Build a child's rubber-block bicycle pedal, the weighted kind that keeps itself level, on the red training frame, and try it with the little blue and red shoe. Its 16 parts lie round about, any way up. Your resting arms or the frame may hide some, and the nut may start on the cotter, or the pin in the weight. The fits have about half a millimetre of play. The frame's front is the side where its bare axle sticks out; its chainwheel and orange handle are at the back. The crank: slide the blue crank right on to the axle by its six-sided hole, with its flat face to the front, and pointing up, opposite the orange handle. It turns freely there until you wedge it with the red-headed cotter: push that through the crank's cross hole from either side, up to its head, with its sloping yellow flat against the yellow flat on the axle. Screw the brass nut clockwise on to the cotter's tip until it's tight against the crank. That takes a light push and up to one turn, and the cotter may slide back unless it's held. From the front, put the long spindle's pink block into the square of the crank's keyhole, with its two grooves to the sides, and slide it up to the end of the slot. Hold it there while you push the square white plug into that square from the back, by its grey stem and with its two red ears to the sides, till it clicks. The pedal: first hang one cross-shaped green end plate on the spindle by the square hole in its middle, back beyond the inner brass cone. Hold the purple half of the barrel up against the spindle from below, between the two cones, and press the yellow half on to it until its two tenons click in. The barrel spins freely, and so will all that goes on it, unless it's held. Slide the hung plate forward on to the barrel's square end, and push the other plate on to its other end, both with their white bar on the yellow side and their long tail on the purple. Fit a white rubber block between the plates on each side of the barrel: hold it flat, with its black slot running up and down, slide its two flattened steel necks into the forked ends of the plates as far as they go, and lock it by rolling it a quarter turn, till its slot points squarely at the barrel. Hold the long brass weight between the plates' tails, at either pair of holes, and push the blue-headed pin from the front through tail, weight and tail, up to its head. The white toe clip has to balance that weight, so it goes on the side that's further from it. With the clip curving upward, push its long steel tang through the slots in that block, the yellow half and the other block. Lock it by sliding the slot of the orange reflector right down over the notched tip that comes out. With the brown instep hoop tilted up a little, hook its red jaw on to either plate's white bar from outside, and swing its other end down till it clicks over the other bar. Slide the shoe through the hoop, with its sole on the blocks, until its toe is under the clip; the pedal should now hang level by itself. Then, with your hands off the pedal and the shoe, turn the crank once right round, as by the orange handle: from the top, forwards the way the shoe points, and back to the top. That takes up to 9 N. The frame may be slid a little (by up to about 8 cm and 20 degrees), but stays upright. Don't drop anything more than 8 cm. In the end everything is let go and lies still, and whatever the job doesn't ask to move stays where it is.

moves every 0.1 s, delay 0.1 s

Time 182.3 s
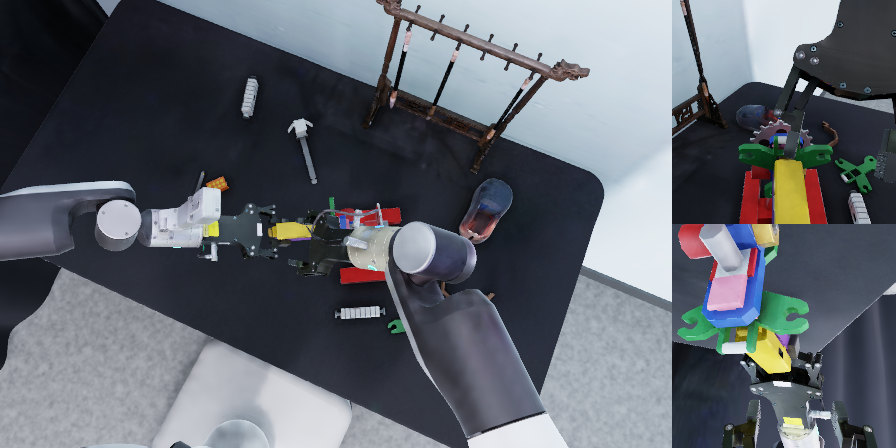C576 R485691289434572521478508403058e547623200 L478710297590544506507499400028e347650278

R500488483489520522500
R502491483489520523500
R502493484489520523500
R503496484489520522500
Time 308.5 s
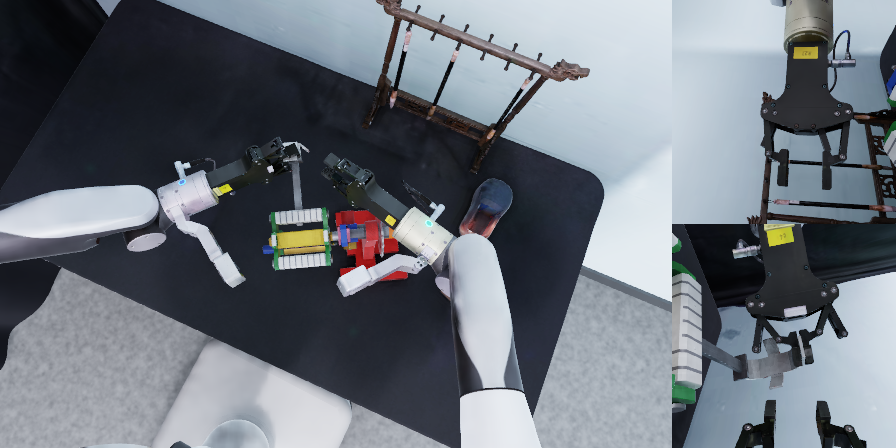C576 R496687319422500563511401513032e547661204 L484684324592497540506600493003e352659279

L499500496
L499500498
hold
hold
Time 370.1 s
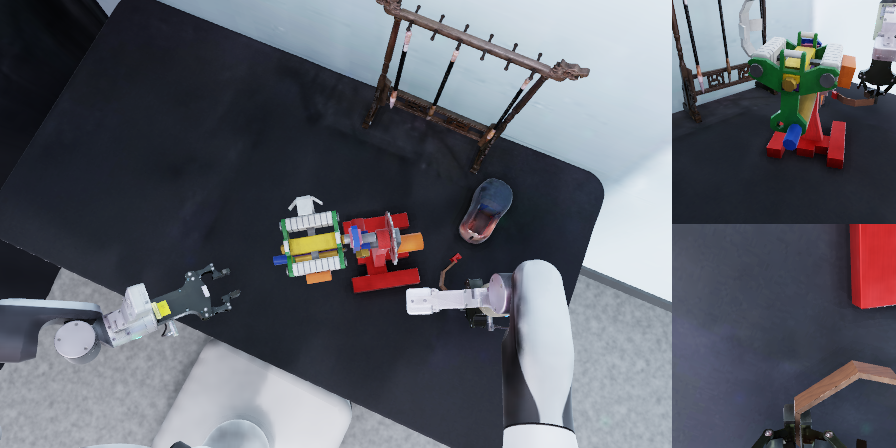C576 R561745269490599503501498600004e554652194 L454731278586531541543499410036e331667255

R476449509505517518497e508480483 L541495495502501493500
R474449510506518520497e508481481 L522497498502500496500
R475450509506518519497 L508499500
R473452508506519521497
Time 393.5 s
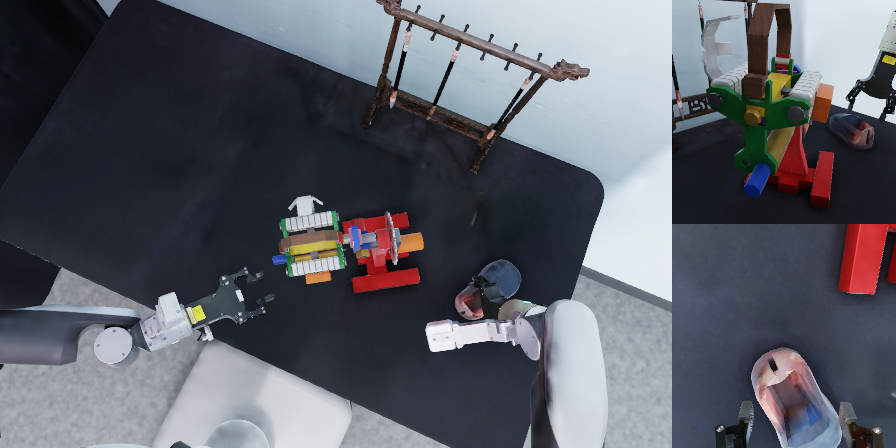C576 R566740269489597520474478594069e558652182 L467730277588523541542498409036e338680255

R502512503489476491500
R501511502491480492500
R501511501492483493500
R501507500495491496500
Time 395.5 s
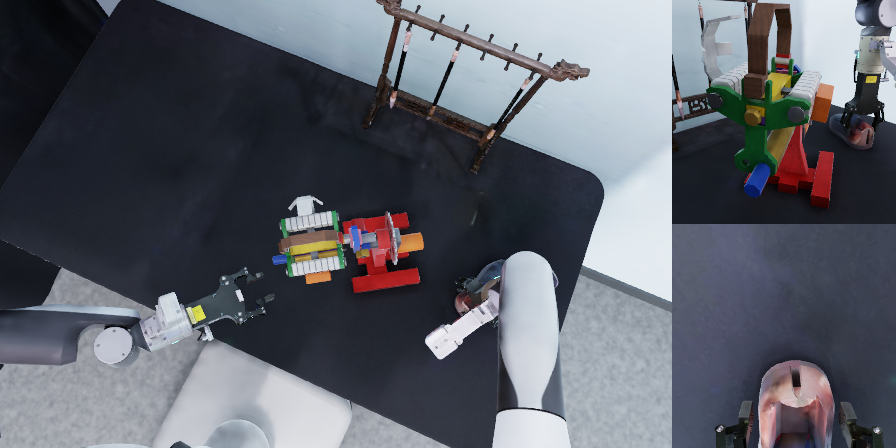C576 R567751270499600500440500580069e551656199 L467730277588523541542498409036e338680255

R500506500
R500505500
R500506501
R500505500
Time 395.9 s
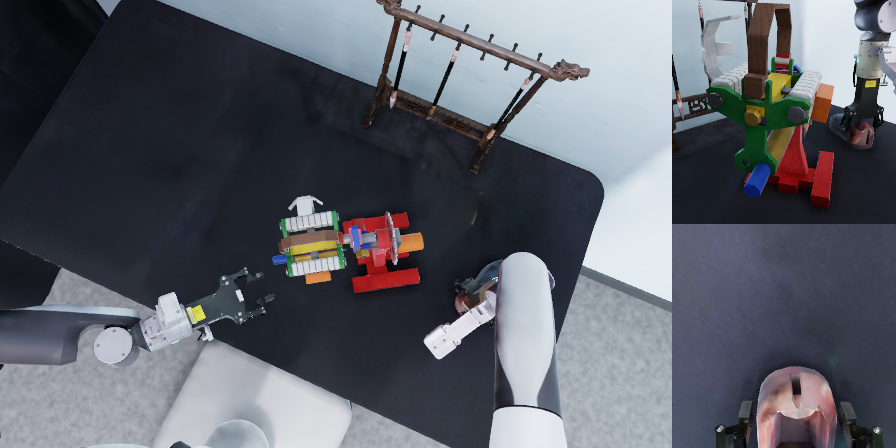C576 R567754270499600500440500580069e551657200 L467730277588523541542498409036e338680255

R500503500
hold
hold
hold
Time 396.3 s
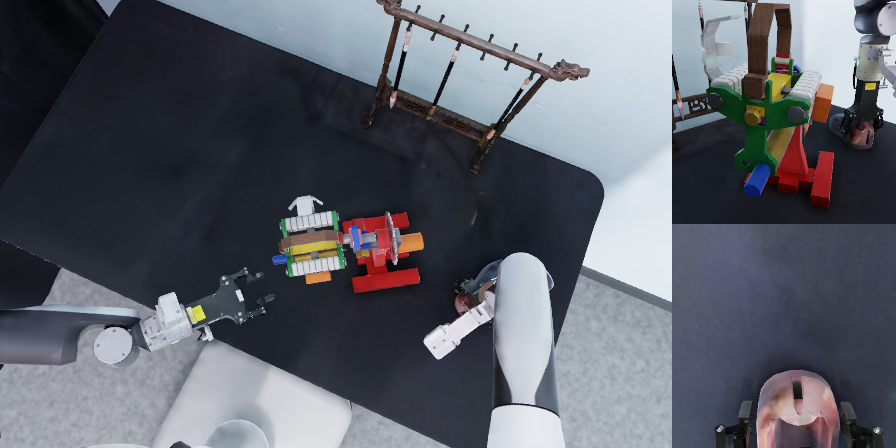C576 R567755270499600500440500580069e550658200 L467730277588523541542498409036e338680255

hold
R500500500501500500460
R500500500501500500460
R500499500500500500460
R500499500500500500460
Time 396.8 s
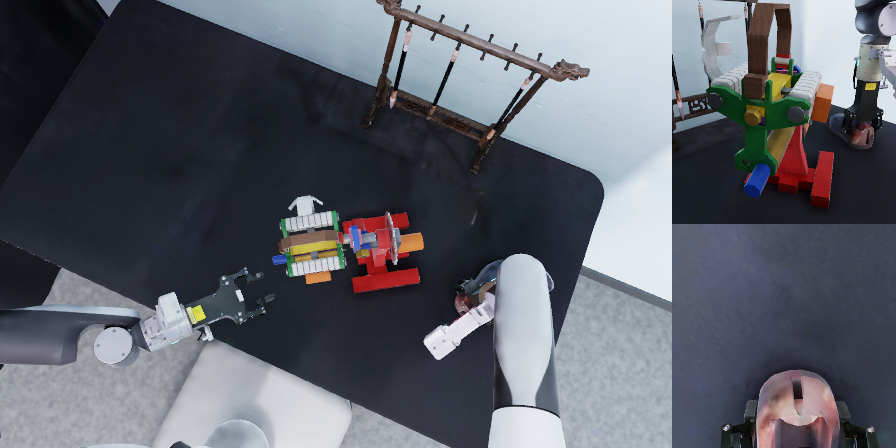C576 R567755270499600501440499580061e551658200 L467730277588523541542498409036e338680255

R500499500500500500460
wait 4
R500493501
R500486500
R495475496502497500490
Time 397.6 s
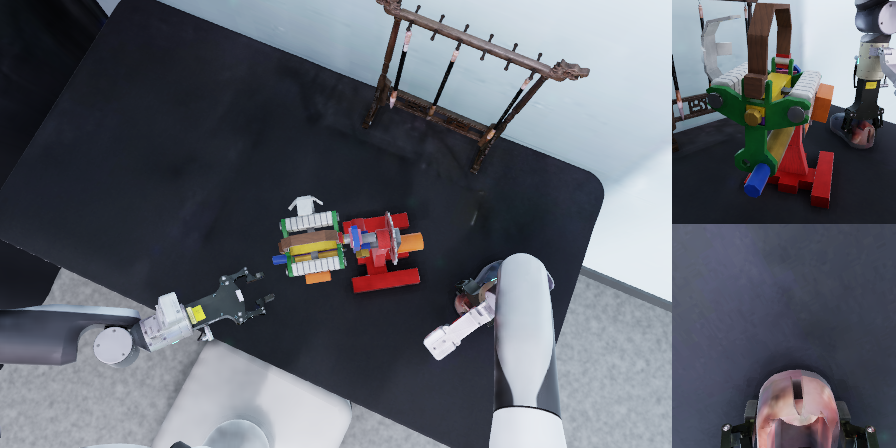C576 R567753270499600500439500580061e551656199 L467730277588523541542498409036e338680255

R490468493503495500490
R481463487504491501490
R473461484506488501490
R468461482506486501490
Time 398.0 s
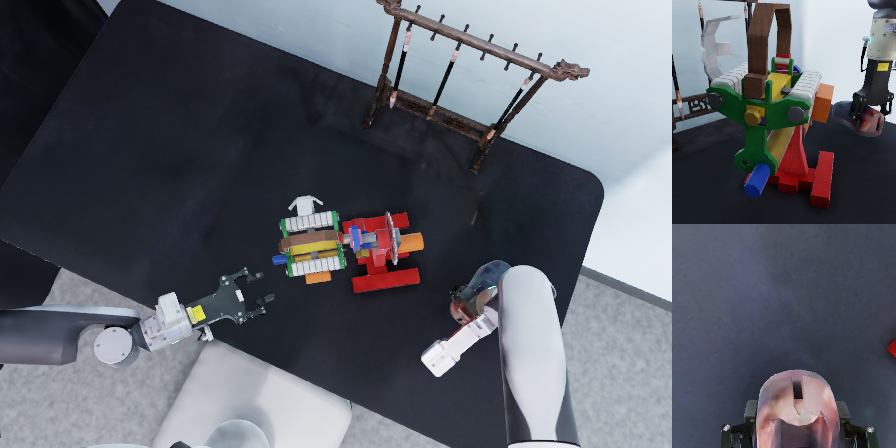C576 R561741266498600504432496573061e556650189 L467730277588523541542498409036e338680255

R465461482506485500490
R463462483506484500490
R462462483506484500490
R461463483505483499490e502482478
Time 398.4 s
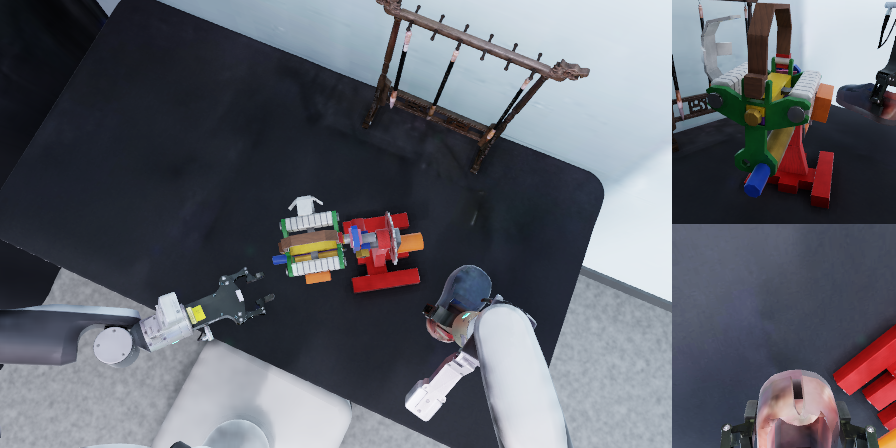C576 R546726258496599511418490556061e560644176 L467730277588523541542498409036e338680255

R460464483504483499490e501481483
R459465484504483498490
R459467485503482497490
R457469487502481497490
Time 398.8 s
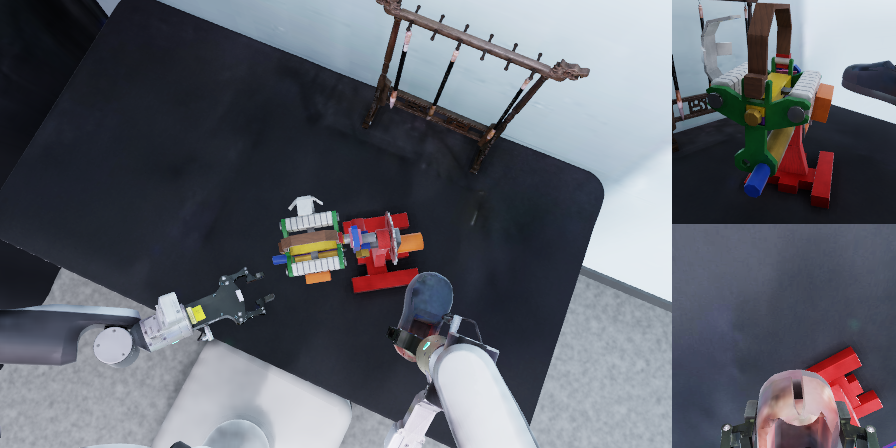C576 R529713251494599514407490534061e560637169 L467730277588523541542498409036e338680255

R457471490502481497490
R462476494501482496490e493472513
R466480496501484495490e491467518
R477484498501488495490
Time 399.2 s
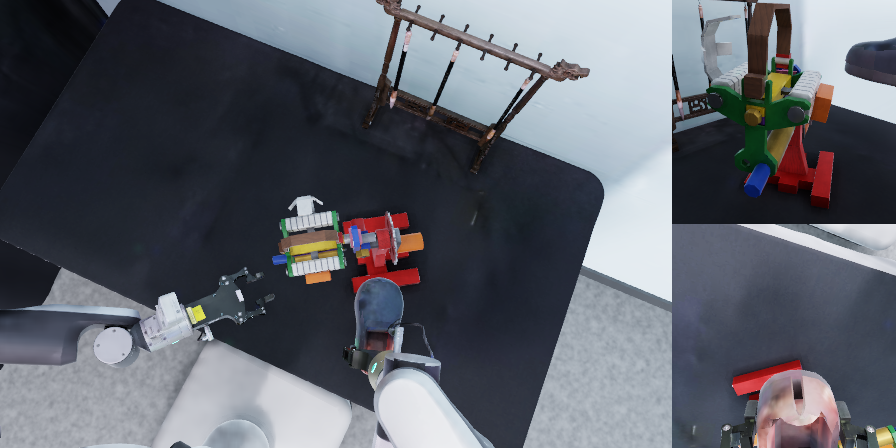C576 R513703247494599514401493510061e559630173 L467730277588523541542498409036e338680255

R476487503499487495490
R473488506497485494490
R481491506499489495490e484470522
R486494510499491496490e482471520
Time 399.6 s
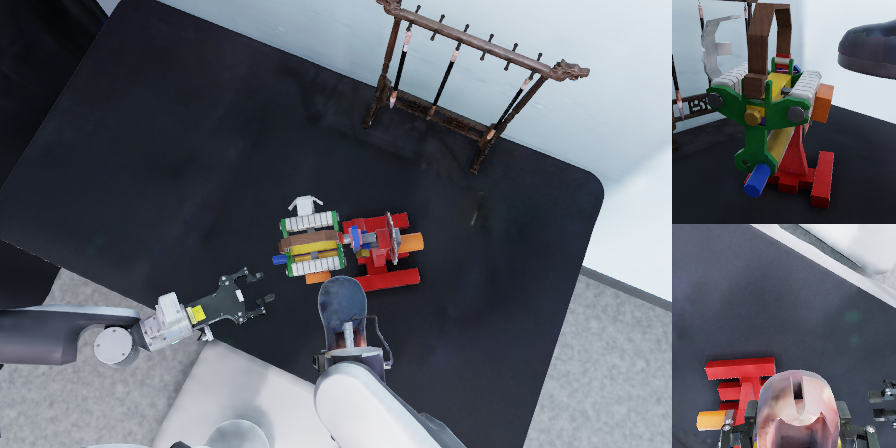C576 R502698247498599511400499492061e554621182 L467730277588523541542498409036e338680255

R489495513498491495490
R488496512499493496490
R491499511499495498490
R494501512499497498490e487488514
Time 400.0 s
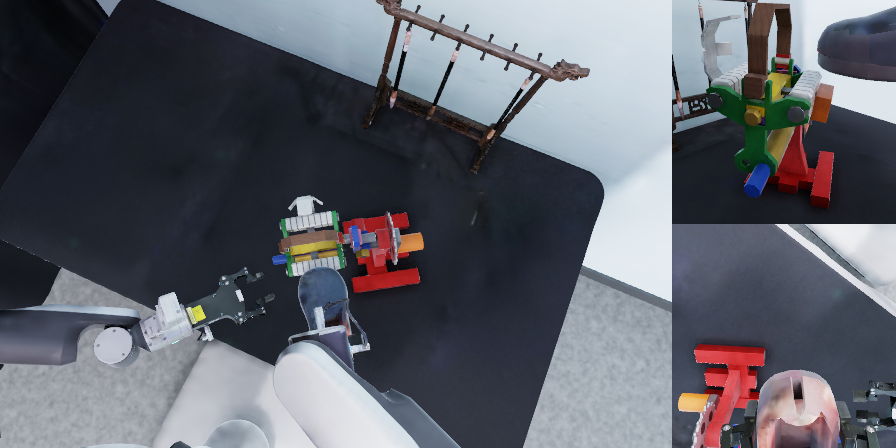C576 R498696251502600509402504481061e548613189 L467730277588523541542498409036e338680255

R496502511e487487511
R500501509
R500502509
R499504508
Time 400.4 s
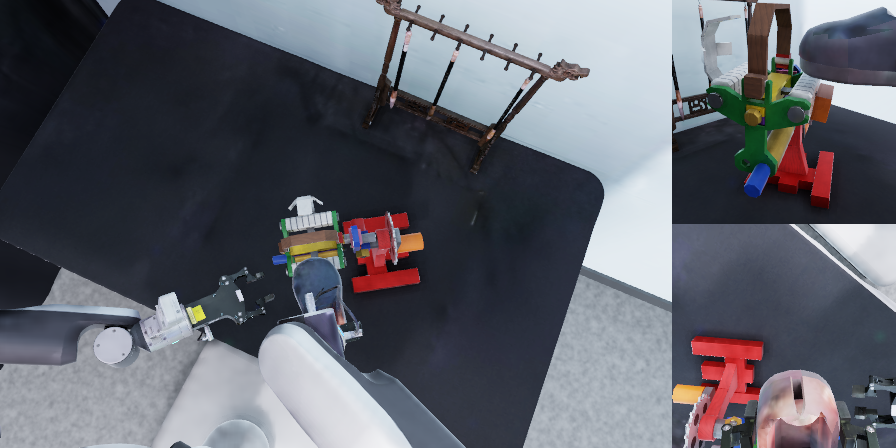C576 R497697255504600509402505479061e545610194 L467730277588523541542498409036e338680255

R499503505
R499502505
R499502506
R499502504
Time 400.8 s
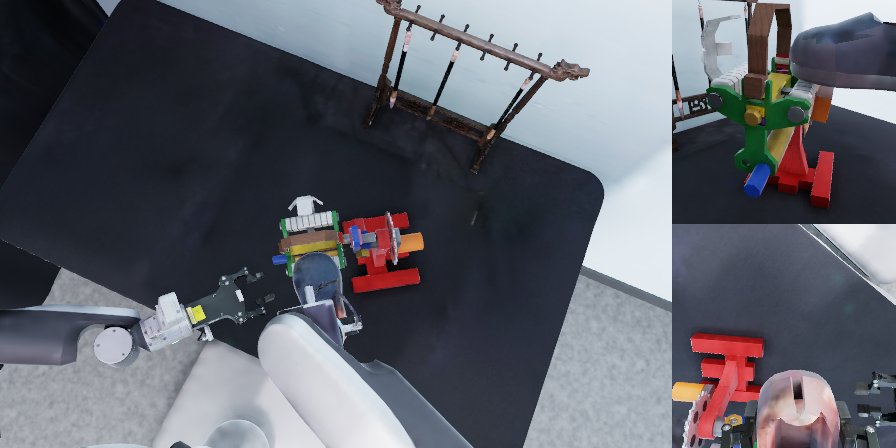C576 R496698257504600509402506480061e544611195 L467730277588523541542498409036e338680255

R499501502
Re497496501
hold
hold
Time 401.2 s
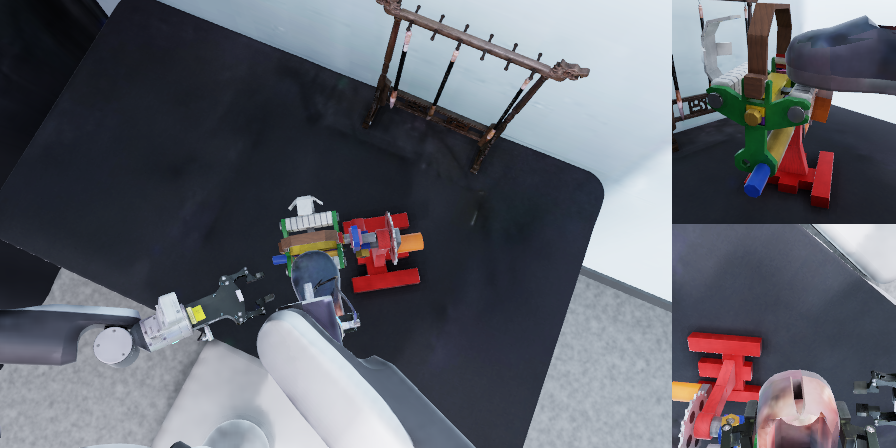C576 R496698258503600509402505479061e544611196 L467730277588523541542498409036e338680255

hold
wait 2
R499500504
R499500508
R498501510499500499490
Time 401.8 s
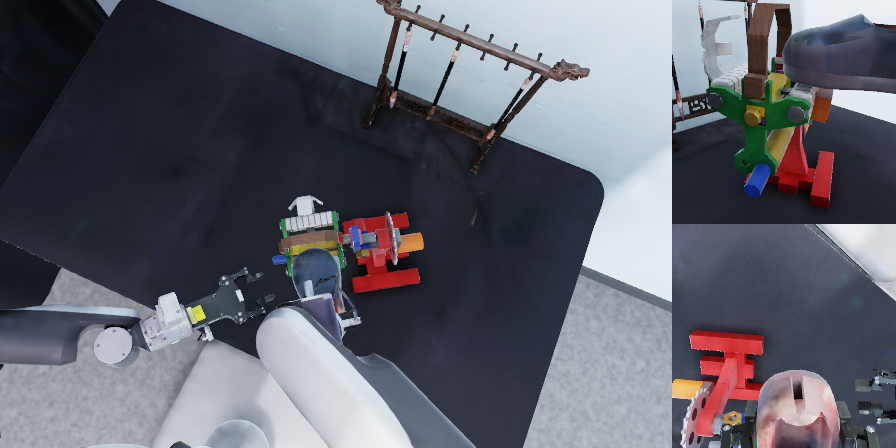C576 R496698259504600509402506480061e543610197 L467730277588523541542498409036e338680255

R497501510
R498501506
R499501505
R498501506
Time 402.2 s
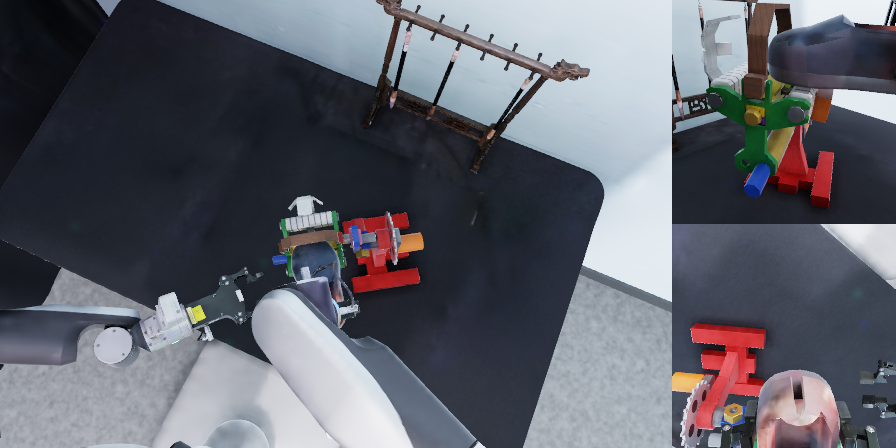C576 R496698262505600508402507480061e541610200 L467730277588523541542498409036e338680255

R497501507
R498501504499500499490
R498500504e493496505
R499500505
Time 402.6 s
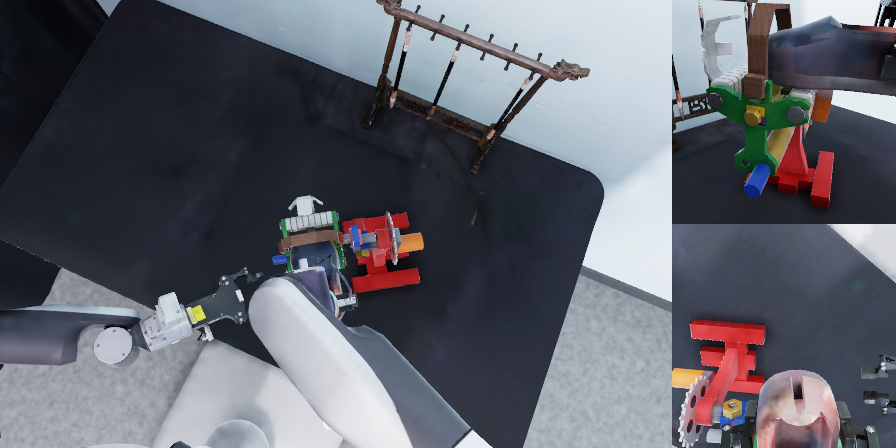C576 R495698265505600508402507480061e539610202 L467730277588523541542498409036e338680255

R499500506
R500501503
hold
hold
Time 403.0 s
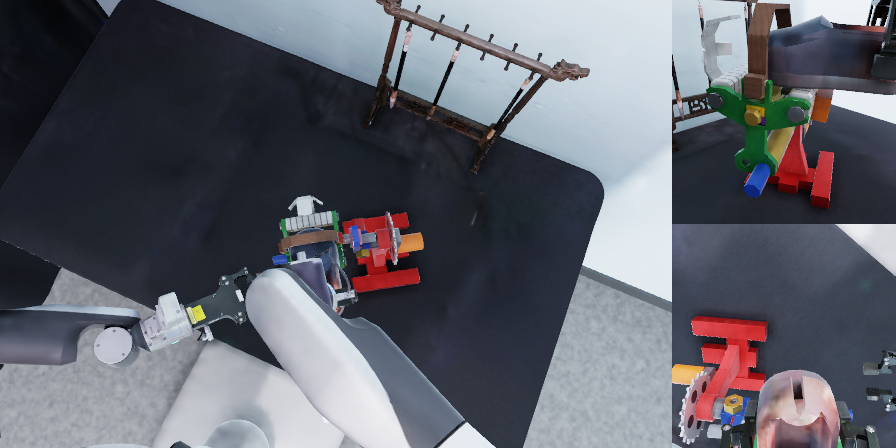C576 R495698267506600508402508480061e538610204 L467730277588523541542498409036e338680255

hold
R499500500
R499500501
R498500503
R498500505
R498500506
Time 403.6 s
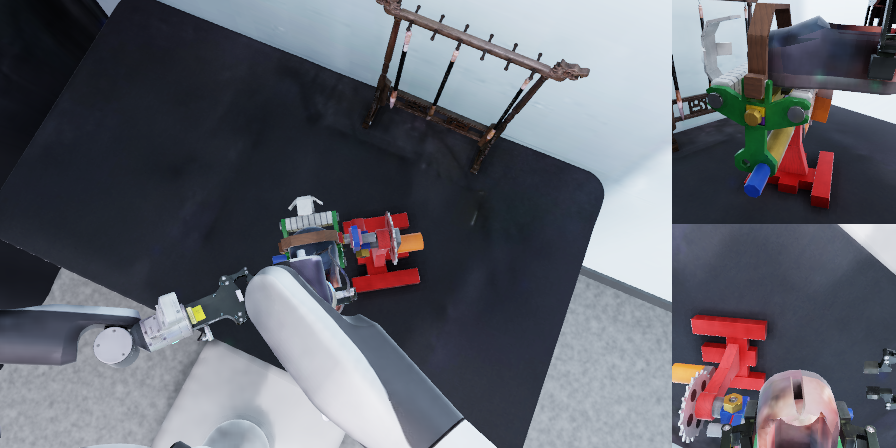C576 R495698267506600507402507480061e537610204 L467730277588523541542498409036e338680255

R498499507
R497499508
R497499509
R498500508
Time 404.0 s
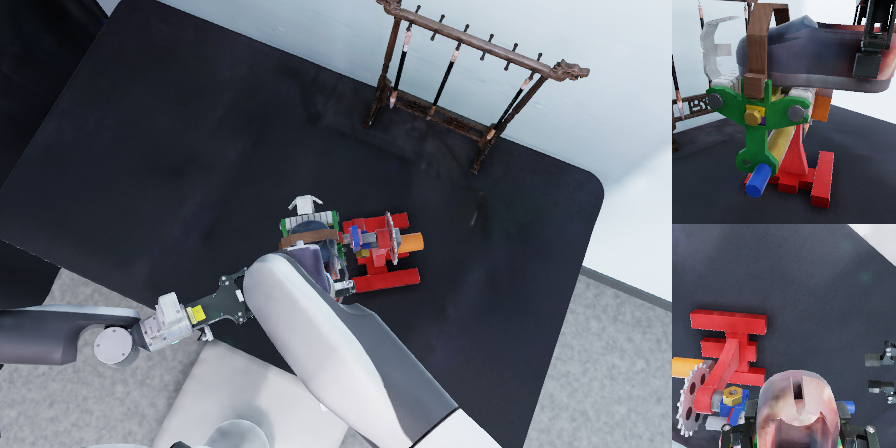C576 R494698270506600507402507480061e536610206 L467730277588523541542498409036e338680255

R498500508
R498499508e492498506
R498499508e492497506
R500499505
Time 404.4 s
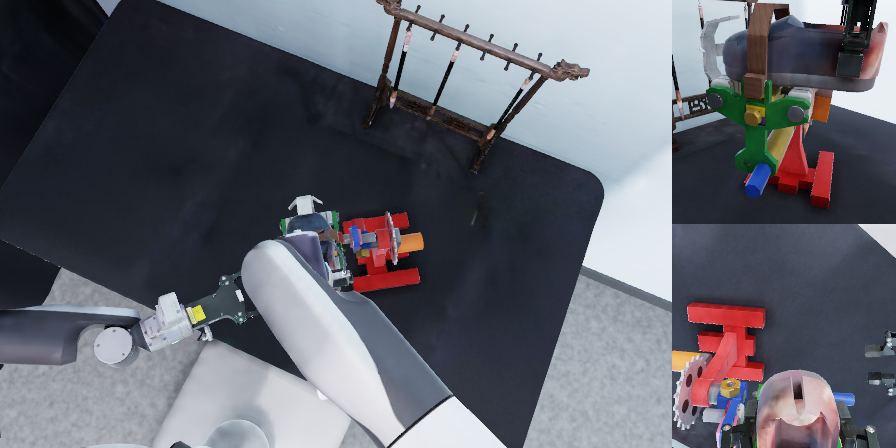C576 R493698273505600507402507480061e534610208 L467730277588523541542498409036e338680255

R500500505
R499500506
R499500505
R499500505
